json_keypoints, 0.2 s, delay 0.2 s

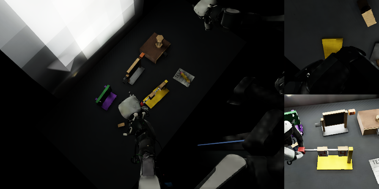R 412 -369 191, 10 19 -98, 88 -47 0, 54, tips -47 -112 68, -47 -32 74, -30 -74 2, -42 -74 -12, -52 -71 -29. L 384 161 113, -7 -57 -82, 99 -11 -1, 18, tips 12 -91 76, 12 -46 77, 18 -73 14, 36 -72 6, 55 -70 -2. Camera 239 317 1011, 19 -21 -96, -76 -65 0
{"right": {"points": [400.6, -391.3, 308.6, 379.7, -351.7, 191.3, 444.9, -386.4, 191.2], "thumb": [-47.0, -111.8, 67.7], "index": [-47.3, -32.4, 73.6], "middle": [-29.9, -74.4, 2.2], "ring": [-41.6, -73.6, -11.5], "little": [-52.2, -71.3, -29.4]}, "left": {"points": [391.8, 230.2, 211.1, 402.2, 159.3, 113.0, 364.8, 163.2, 113.4], "thumb": [11.6, -90.7, 76.1], "index": [11.7, -45.8, 77.4], "middle": [18.4, -73.0, 14.5], "ring": [36.4, -72.3, 5.6], "little": [55.3, -70.4, -1.8]}}

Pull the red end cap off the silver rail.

{"right": {"points": [400.7, -391.4, 308.8, 377.2, -350.6, 191.4, 447.6, -388.0, 191.4], "thumb": [-47.1, -111.0, 67.7], "index": [-47.3, -32.9, 73.5]}, "left": {"points": [392.6, 261.9, 194.4, 389.9, 192.3, 96.1, 370.2, 195.4, 96.5]}}
